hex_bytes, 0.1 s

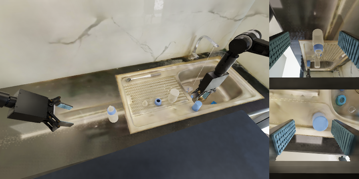R 370 614 404, -1 100 0, 94 0 34, 62. L -283 524 252, 51 84 17, -31 0 95, 77. Base. Head -17 53. Camera 709, 0 79 61, 100 0 0

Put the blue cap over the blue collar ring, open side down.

7EF83183280780080C3F2800800800800800800137800800800800800
